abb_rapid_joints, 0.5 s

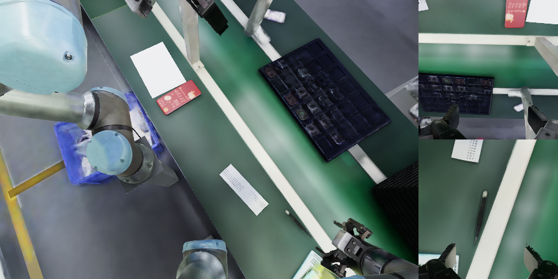R joints 61 -97 129 -120 -81 41, 407 -282 111, 5 17 -98, 94 33 11, 87. L joints 73 -126 111 -104 -83 -16, 375 315 425, 49 -2 -87, 0 100 -3, 88. Camera 175 11 765, 14 22 -96, 84 -54 0
T_ROB_R: MoveAbsJ [61.0,-97.2,129.5,-120.4,-80.6,41.4], vmax, fine, tool0;
T_ROB_R: g_MoveTo 87.3;
T_ROB_L: MoveAbsJ [72.6,-126.4,111.2,-103.8,-83.3,-15.6], vmax, fine, tool0;
T_ROB_L: g_MoveTo 87.6;

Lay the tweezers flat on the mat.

T_ROB_R: MoveAbsJ [63.6,-92.6,132.6,-124.3,-82.5,54.5], vmax, fine, tool0;
